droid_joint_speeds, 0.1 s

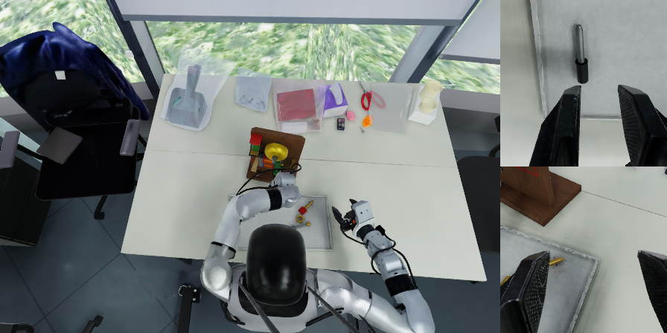R joints 43 -74 -35 -36 74 12 12, 248 -225 146, 81 37 -46, 41 -91 0, 60. L joints -103 4 -98 34 -16 80 -85, 270 16 68, -11 29 -95, -99 -16 6, 24. Camera -33 51 1038, 41 2 -91, 4 -100 -1

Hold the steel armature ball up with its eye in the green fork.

[0.00, 0.00, 0.00, 0.00, 0.00, 0.00, 0.00, 0.28, 0.13, 1.03, 0.75, -1.29, -1.47, -0.08, 1.16, 0.58]
